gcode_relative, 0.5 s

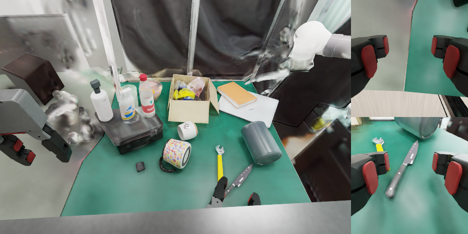R 358 -277 51, 72 -50 -48, -57 -82 0, 106. L 452 437 219, -1 0 -100, 1 -100 0, 106. Base. Head -3 48. Camera 135 -5 764, 67 -4 -74, -5 -100 0

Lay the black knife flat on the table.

T1 G91 G1 X-0.6 Y0.4 Z-4.0 A0.4 B0.2 C-0.3 S106.0
